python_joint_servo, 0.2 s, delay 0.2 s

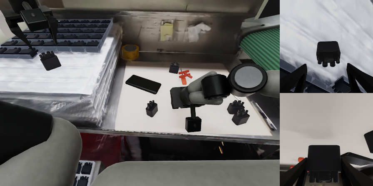R joints 53 123 91 -149 -16 -18 -63, 409 -95 62, 53 4 -85, -8 100 -1, 48. L joints 6 134 31 -97 41 -53 -88, 469 349 263, 0 3 -100, -64 77 3, 62. Torso joints 520. Base. Camera 62 59 456, 70 -1 -71, -1 -100 0
right.servo_j([0.929, 2.148, 1.586, -2.609, -0.277, -0.319, -1.102])
right.gripper.move(0.048)
left.servo_j([0.112, 2.340, 0.548, -1.699, 0.715, -0.925, -1.542])
left.gripper.move(0.062)
torso.move(0.520)
base.move(0.000, 0.000, 0.000)

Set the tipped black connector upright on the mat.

right.servo_j([1.004, 2.148, 1.588, -2.609, -0.347, -0.309, -1.102])
right.gripper.move(0.037)
